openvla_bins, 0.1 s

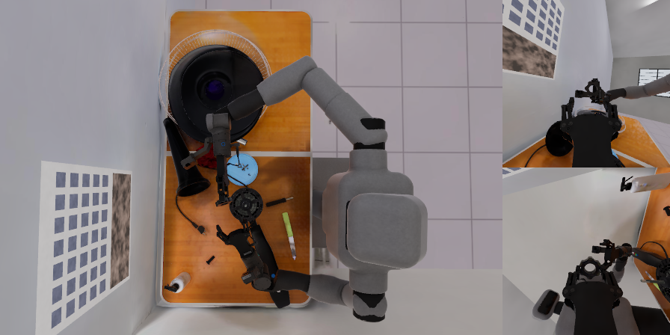R -87 99 1107, 7 97 -22, 11 21 97, 49. L -70 182 1131, -41 -79 -46, 91 -41 -10, 71. Camera 1407, 0 -5 -100

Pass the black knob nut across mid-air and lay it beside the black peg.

128 130 127 128 128 126 23 128 127 127 128 127 130 248
